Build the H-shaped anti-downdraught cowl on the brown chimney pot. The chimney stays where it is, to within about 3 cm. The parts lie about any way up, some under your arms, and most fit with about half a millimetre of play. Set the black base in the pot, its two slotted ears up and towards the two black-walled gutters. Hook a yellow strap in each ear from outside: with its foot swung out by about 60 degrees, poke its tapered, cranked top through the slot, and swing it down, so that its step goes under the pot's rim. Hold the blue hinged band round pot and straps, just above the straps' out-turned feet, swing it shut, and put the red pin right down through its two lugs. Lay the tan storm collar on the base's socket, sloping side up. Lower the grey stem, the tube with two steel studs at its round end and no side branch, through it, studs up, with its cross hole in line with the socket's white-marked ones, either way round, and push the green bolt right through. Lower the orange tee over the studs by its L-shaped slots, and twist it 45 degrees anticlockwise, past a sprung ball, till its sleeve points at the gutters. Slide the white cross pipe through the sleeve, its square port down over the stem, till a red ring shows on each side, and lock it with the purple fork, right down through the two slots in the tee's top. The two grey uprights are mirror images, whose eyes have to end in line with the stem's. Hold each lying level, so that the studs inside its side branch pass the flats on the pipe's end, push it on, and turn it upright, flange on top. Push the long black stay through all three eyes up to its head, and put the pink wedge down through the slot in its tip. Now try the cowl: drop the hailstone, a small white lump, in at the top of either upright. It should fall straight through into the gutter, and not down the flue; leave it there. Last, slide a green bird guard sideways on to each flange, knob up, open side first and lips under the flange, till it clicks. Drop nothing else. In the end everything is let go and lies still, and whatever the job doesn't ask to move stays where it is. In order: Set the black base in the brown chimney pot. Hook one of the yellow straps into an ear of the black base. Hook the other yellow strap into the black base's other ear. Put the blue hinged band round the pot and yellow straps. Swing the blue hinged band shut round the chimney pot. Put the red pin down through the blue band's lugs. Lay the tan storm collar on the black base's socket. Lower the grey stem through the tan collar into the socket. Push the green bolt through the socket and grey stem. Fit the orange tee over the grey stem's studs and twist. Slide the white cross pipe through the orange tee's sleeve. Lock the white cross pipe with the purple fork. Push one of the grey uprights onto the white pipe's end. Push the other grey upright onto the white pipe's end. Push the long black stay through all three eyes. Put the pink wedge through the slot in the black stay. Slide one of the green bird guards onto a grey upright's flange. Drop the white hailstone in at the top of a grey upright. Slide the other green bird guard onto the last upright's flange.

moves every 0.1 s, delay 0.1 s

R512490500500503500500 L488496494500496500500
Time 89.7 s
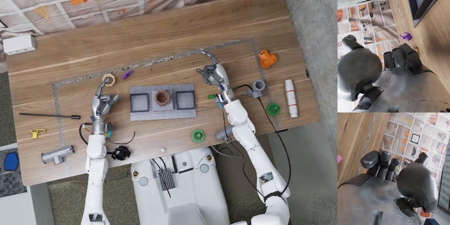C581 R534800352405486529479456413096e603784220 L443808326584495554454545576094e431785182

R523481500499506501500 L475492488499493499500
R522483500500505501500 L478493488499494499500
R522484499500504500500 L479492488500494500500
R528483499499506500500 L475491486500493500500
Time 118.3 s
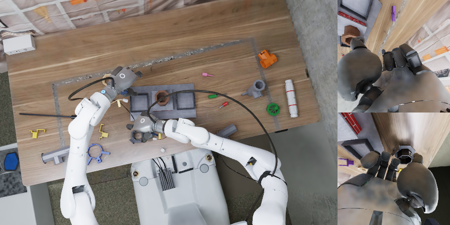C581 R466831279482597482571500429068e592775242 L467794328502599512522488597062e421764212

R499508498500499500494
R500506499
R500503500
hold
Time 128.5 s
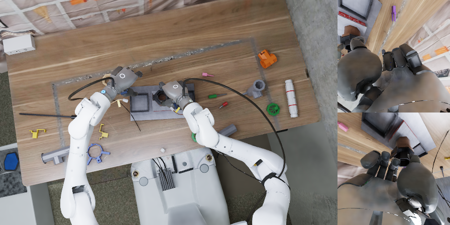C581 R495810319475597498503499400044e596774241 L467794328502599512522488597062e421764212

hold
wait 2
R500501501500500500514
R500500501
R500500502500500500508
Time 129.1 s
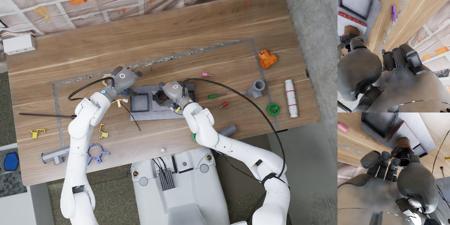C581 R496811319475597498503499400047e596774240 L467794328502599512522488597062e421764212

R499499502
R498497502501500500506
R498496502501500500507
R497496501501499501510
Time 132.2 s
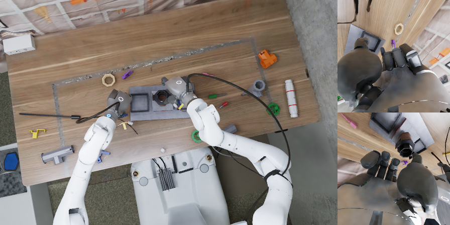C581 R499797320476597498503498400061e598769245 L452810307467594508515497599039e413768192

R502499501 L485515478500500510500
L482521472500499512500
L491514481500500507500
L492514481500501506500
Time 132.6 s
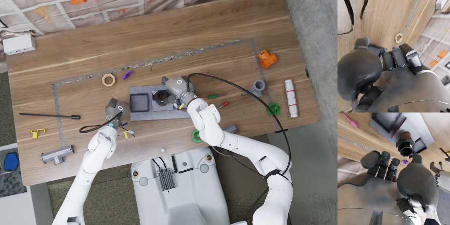C581 R499797320475597498503499400061e599769245 L446815300455589508514499599039e411768184

L485516478501501509500
L482522471500500511500
L491514480500500507500
L492513481500502506500
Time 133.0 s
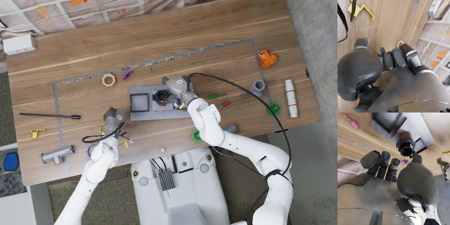C581 R499796320475597498503499400061e599769245 L440822292444582509515499599039e409767176

L488514481501502508500
L487517478500502508500
L492514481500502505500
L494509487500501504500
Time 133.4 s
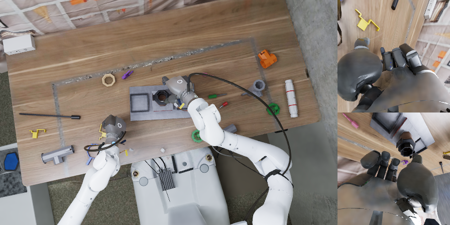C581 R499796320475597498503499400061e599769245 L436827285437576511517500599039e408765170

L494507490501501503500
L496506491501501503500
L495507491
L497505493500501502500
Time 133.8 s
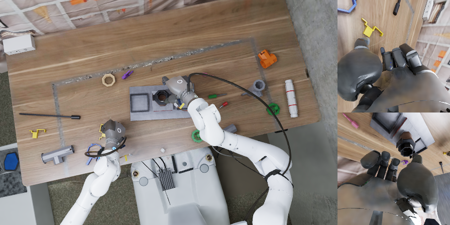C581 R499796320475597498503499400062e599769245 L434829281433573513518499598039e407764166

L496504494501501503500
L496504494
L497505493500501502500
L497504494
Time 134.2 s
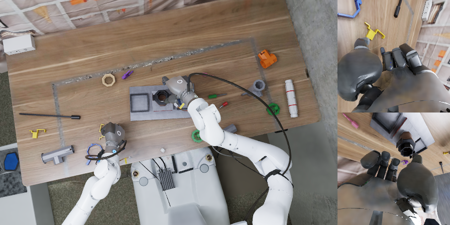C581 R499796320475597498503499400062e599769245 L432831279431571514519499598039e406763164

L499502497
hold
hold
hold
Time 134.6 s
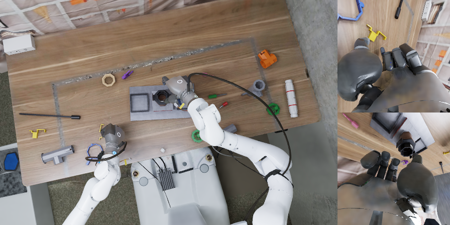C581 R499796320475597498503499400062e599769245 L432832278431571514520499598039e406763163

L496508501
L493515501
L494515499
L496513499
L496512501
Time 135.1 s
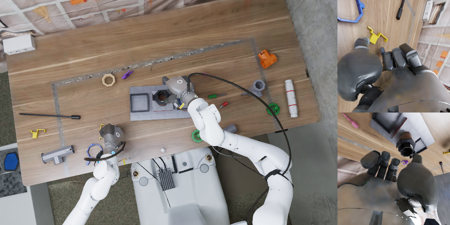C581 R499796320475597498503499400062e599769245 L430836278430570515520499598039e407763163

L496511500500500500500
L496509501
L497508500
L497509500
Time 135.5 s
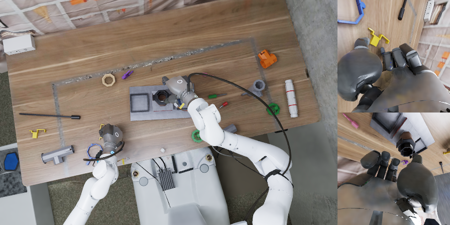C581 R499796320475597498503499400062e599769245 L428839279430570515520499598039e407764163

L498506500
L498506500500500500495
L498506501500500500495
L499506500
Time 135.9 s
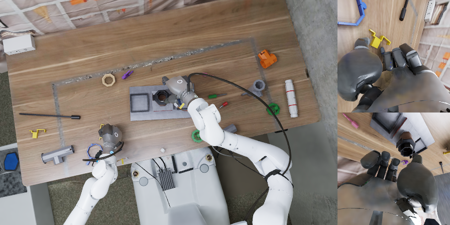C581 R499796320475597498503499400062e599769245 L427841279430570515520499598036e407765163

L500503499
L500503498
L500503498
L500503498
L500503498
L500503498
L500503498
L500503498
L500504498
L500505498
L500505497
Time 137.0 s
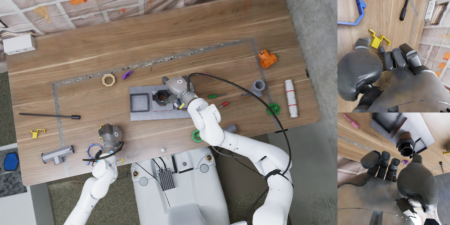C581 R499796320475597498503499400062e599769245 L427842279430570516520498598035e408765163

L500504497
L500504497
L500504497
L500504497
L500504497
L500504497
L500504497
L500504497499499500466
L500504497499499500466
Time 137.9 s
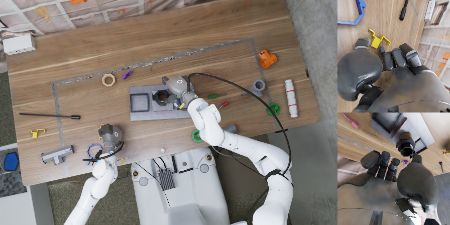C581 R499796320475597498503499400062e599769245 L427842279430570515520498598026e408765163

L501502498499500500485
L500502498499500500485
L500502498499500500485
L500502498
L500502498
L500502498
L500502498
L500502498
L500502498
L500502498
L500502498
L500491499
L500480499
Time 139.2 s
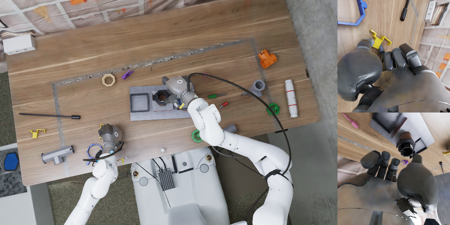C581 R499796320475597498503499400062e599769245 L427842279430570514519499598017e408765163

L500473502
L500468507503501501490
L500478506503501500490
L501488505
